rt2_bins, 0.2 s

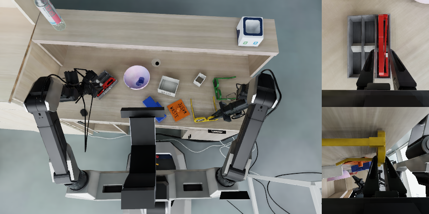R 268 -337 45, -18 63 -76, -98 -8 17, 9. L 454 296 77, 50 -42 -75, -67 -74 -3, 23. Camera 30 -49 1002, 30 0 -95, -2 -100 -1

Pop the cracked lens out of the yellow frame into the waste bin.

0 128 128 128 128 128 128 255 128 127 129 128 128 127 197
